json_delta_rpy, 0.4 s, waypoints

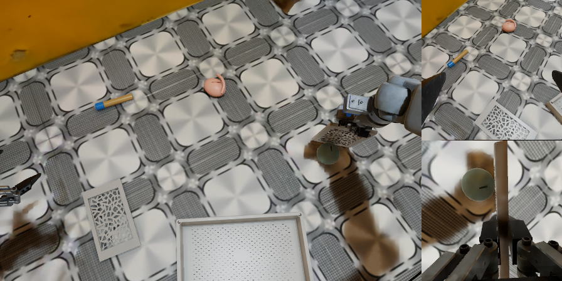R 588 -339 236, 21 -3 -98, 97 -10 22, 9. L 297 445 517, 74 -32 -59, -39 -92 1, 101. Camera 109 38 1167, 39 4 -92, 11 -99 0

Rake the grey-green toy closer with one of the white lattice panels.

{"right": {"position": {"x": -36.3, "y": 10.2, "z": -0.7}, "rotation": {"roll": 0.8, "pitch": 0.3, "yaw": 0.1}, "grip": 0.00}}
